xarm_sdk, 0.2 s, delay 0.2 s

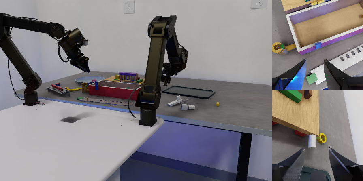R 475 -196 88, 51 70 -50, 70 -1 71, 38. L 199 118 152, 53 -21 -82, -36 -93 1, 28. Camera -817 -631 371, 88 40 -26, 41 -91 -1
right.set_servo_cartesian([475.2, -196.3, 88.4, 124.9, -29.9, 125.0])
right.set_gripper_position(385)
left.set_servo_cartesian([199.2, 117.9, 152.3, 179.6, -34.8, -20.6])
left.set_gripper_position(278)

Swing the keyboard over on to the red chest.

right.set_servo_cartesian([487.7, -176.7, 69.0, 125.3, -30.1, 124.6])
right.set_gripper_position(336)
left.set_servo_cartesian([199.3, 118.5, 152.5, 179.7, -34.9, -20.6])
left.set_gripper_position(276)
